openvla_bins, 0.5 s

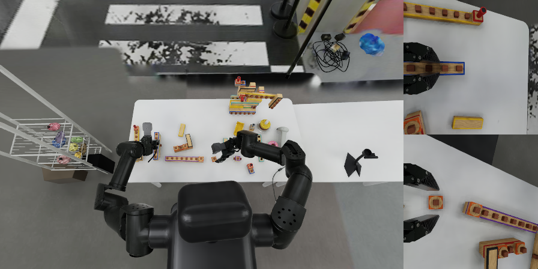R 92 149 1327, -43 43 79, -26 -90 35, 48. L -305 46 1330, -2 -10 99, 100 -4 2, 18. Camera 1337, -1 -37 -93

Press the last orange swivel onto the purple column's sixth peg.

128 128 128 128 128 128 119 127 124 127 130 129 126 42
